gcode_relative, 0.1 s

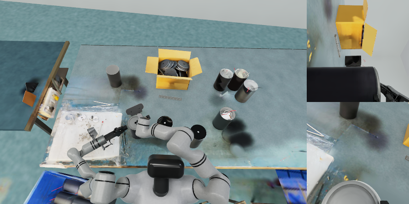R 418 102 176, 53 5 -84, 41 -89 20, 0. L 353 215 170, 55 -84 0, 0 -1 100, 18. Camera -82 45 1189, 53 0 -85, 2 -100 2

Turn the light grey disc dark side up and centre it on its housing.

T1 G91 G1 X-1.1 Y2.6 Z0.1
T2 G91 G1 X0.0 Y0.0 Z0.0 A0.0 B0.0 C0.0 S19.0
